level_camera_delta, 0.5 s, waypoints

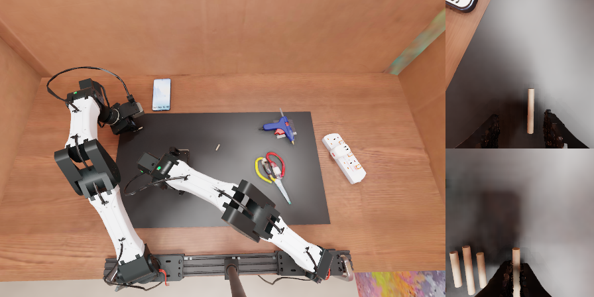R -132 830 201, 5 98 18, 100 -5 0, 4. L -337 815 413, 33 92 20, 47 2 -88, 30. Camera 853, 1 93 36, 100 -1 0

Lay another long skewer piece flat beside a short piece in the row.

R487496498500499504496 L506519496497501495501
